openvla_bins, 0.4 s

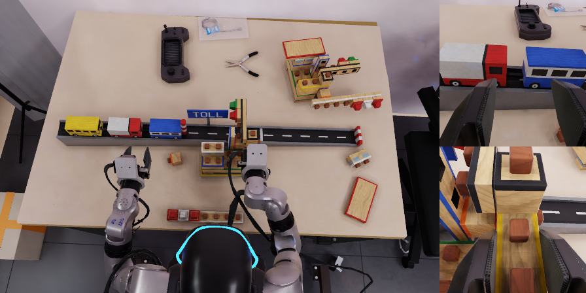R 92 12 922, 1 -64 77, 100 1 0, 31. L -224 11 891, 3 -82 57, 100 3 -1, 44. Camera 985, 0 -34 -94

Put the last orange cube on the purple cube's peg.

129 133 136 121 130 127 0 128 128 128 128 128 128 139
